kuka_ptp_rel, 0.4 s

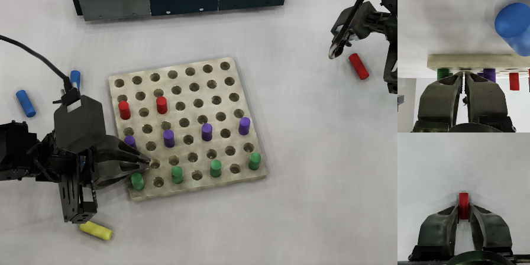R joints 6 38 9 -23 63 -39, 374 -314 21, -26 -38 -89, -86 51 3, 12. L joints -8 35 53 72 -56 -3, 264 83 28, 16 -81 -56, 98 19 0, 2. Camera -1 5 702, 42 0 -91, 0 -100 0

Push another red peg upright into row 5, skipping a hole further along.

R: PTP_REL {A1 0.38, A2 -8.31, A3 3.73, A4 13.95, A5 -2.50, A6 -15.08}
R: GRIP(0.0)
L: PTP_REL {A1 -0.05, A2 0.00, A3 0.10, A4 -0.11, A5 -0.03, A6 0.12}
L: GRIP(2.0)
